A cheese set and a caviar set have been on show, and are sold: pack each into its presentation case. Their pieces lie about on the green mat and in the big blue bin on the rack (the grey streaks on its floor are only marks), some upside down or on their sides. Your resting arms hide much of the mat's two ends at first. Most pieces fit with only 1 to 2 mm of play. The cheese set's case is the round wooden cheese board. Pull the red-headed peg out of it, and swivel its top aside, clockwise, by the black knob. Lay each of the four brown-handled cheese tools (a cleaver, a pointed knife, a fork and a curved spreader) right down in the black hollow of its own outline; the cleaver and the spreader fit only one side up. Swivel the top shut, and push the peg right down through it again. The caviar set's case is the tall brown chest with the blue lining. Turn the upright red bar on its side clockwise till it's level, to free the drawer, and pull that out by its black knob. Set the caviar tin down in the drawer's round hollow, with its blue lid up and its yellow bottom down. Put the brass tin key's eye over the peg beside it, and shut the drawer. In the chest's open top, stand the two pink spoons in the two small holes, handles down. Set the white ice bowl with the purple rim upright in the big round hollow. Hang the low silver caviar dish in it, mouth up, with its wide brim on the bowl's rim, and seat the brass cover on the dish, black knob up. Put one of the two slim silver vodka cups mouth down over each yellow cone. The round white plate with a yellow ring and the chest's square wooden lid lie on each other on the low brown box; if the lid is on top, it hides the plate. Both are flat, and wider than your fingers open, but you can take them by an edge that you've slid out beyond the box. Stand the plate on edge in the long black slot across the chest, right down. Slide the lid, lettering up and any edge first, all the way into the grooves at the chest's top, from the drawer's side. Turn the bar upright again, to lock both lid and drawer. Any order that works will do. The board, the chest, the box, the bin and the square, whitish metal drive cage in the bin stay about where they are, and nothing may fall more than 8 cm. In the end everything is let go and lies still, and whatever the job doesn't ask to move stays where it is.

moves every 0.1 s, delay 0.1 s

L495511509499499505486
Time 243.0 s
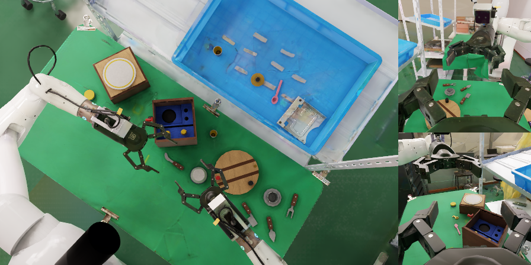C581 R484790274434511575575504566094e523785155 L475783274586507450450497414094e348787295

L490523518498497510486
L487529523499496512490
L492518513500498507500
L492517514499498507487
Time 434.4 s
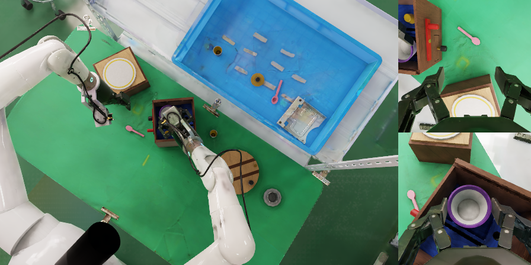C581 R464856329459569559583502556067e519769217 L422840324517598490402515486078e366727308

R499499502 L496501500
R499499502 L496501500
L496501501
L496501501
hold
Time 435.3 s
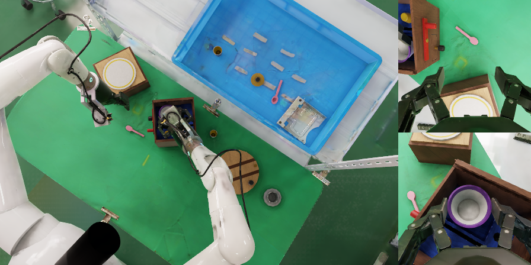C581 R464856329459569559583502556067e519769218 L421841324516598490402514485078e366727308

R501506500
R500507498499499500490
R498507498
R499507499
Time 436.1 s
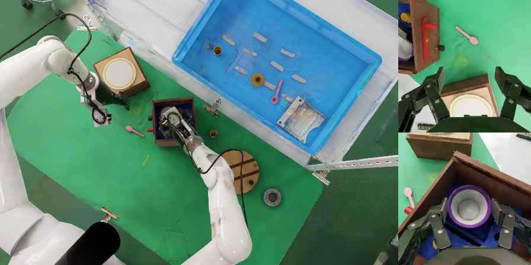C581 R464860329458569559582502557067e517772218 L421841324516598490402514485078e366727308

R500504500
R500505500
R500505499
R499503499
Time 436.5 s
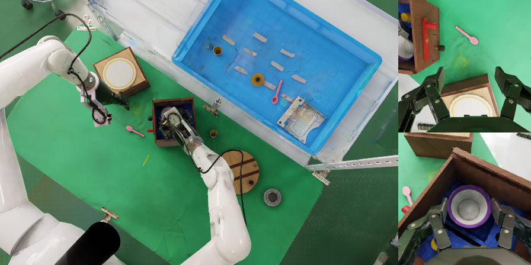C581 R464862329458569559582501557067e517773218 L421841324516598490402514485078e366727308

R500502499
R500500500
hold
R500499499
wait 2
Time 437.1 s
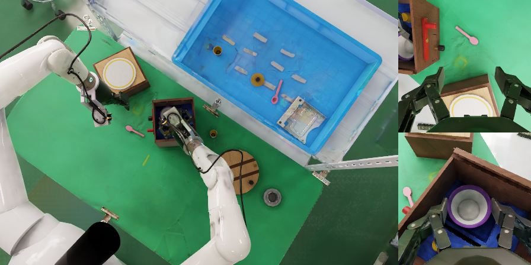C581 R464862329458569559582502557067e516774218 L421841324516598490402514485078e366727308

hold
R502500500500500500514
R502500500500500500506
hold
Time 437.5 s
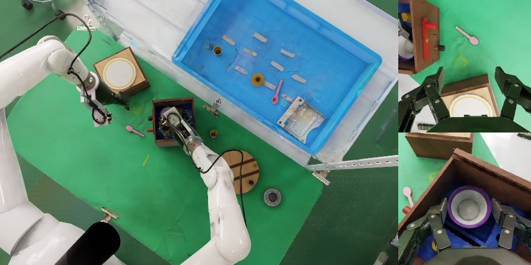C581 R464862329458569559582502557072e517774218 L421841324516598490402514485078e366727308

hold
hold
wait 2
R500491500
R500481500
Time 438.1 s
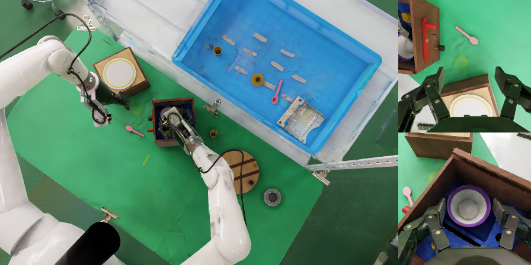C581 R464861329458569558582502557073e517772218 L421841324516598490402514485078e366727308

R501461501
R502448501
R504464503
R504488502
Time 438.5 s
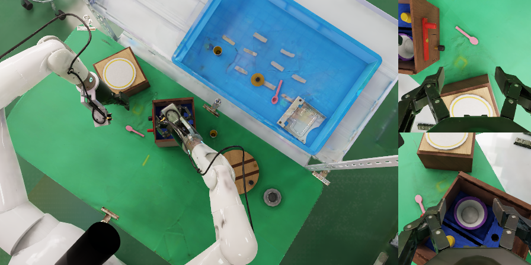C581 R464847329457569558582503557073e520764218 L421841324516598490402514485078e366727308

R501501498
hold
hold
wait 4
R510495491500500501513
